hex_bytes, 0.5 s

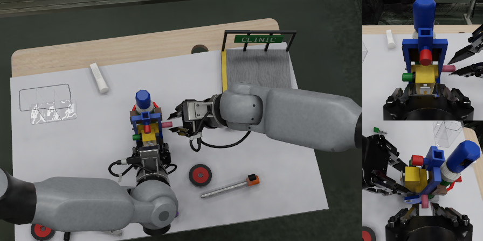R -28 1182 430, -52 84 17, -11 -26 96, 23. L -78 1200 394, -8 71 70, 99 -1 11, 41. Camera 1270, 0 94 35, 100 0 0

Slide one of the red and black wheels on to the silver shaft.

7FC81B6C280780B81AB867E37FE6BA8087F67F97FE
